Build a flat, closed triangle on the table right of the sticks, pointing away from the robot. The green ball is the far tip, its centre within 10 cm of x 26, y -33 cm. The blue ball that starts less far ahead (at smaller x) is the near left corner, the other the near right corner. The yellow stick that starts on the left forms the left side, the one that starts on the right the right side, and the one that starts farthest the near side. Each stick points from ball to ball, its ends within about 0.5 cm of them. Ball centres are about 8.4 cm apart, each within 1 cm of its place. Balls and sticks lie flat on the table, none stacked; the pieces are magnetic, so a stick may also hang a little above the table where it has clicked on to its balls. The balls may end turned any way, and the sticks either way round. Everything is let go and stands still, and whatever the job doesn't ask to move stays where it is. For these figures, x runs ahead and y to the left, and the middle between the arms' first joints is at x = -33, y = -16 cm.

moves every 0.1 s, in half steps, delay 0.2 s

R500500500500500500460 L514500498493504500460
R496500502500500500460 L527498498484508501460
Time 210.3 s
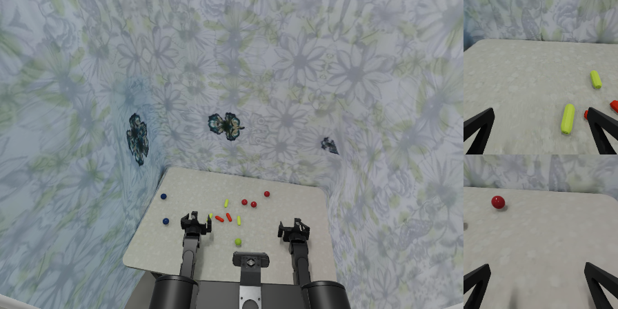C547 R577775389505540592600500495099e582769268 L461770397505534594600501494099e444769277

R496500502500500500460 L534488501479518501460
R497500500500498500480 L540474508473524502472
L531468512470526510488
L535470510467528510500
L538478509466530512500
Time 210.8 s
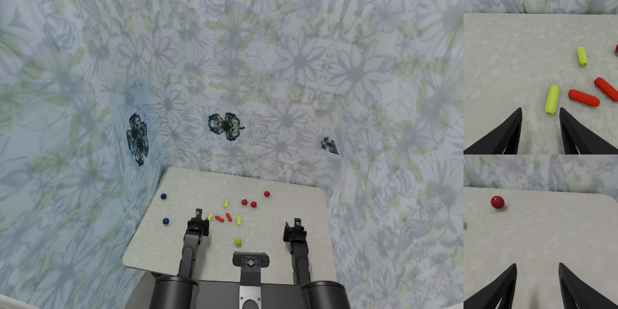C547 R577775389505539592600500494044e582769268 L467773394515557581598500482038e441768283

L533486513467528513500
L522504517474522511500
L514526521477518510500
L499542517484508508500
L493540522495502504500e475486519
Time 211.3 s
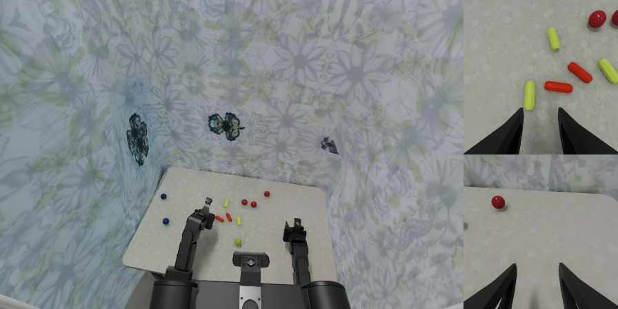C547 R577775389505539592600500495044e582769268 L475770395525577559592500461036e436765300

L492534514e475488509
L491526508
L497510508
L500504507
L500500507
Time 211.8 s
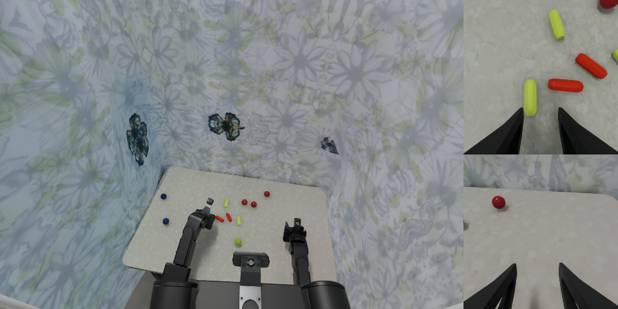C547 R577775389505539592600500495044e582769268 L474779397525582552590500457036e432763303

L500500507
L500498507
L501498506
L499498504
hold
hold
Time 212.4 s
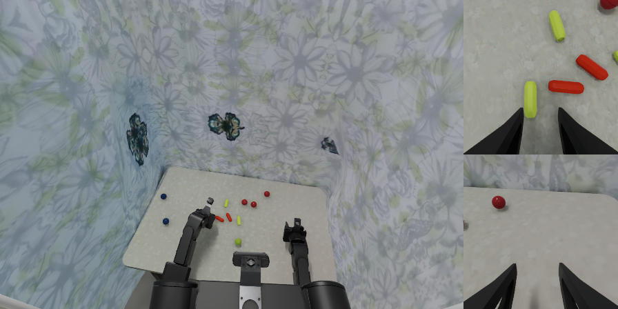C547 R577775389505539592600500495044e582769268 L475779398525582552590500457036e432763304

hold
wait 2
L495518509500498500500
L494536518500496500500
L489546517
L490544513
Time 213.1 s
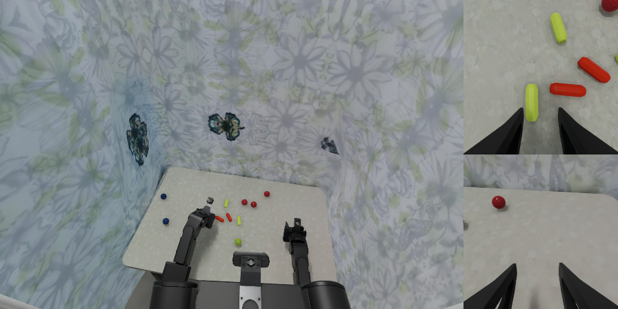C547 R577775389505539592600500495044e582769268 L474780400525581553590500457036e432763304

L493534510
L494528508
L495518506
L495512504
L496506502
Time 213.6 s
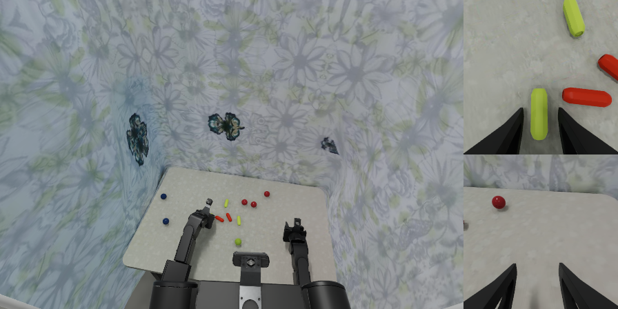C547 R577775389505539592600500495044e582769268 L473788402525582552591499458036e432762305

L496504502
hold
hold
hold
hold
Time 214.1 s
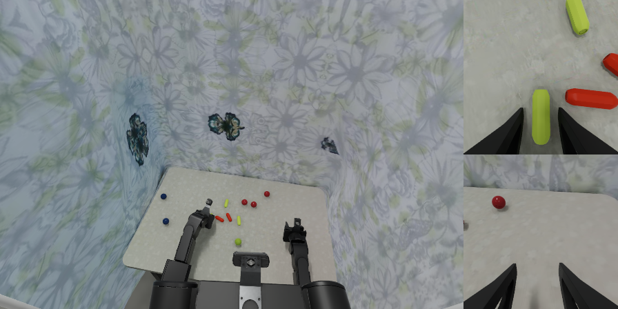C547 R577775389505539592600500495044e582769268 L473789403525582552591499459036e432762306

hold
hold
hold
hold
L500500500500500500474
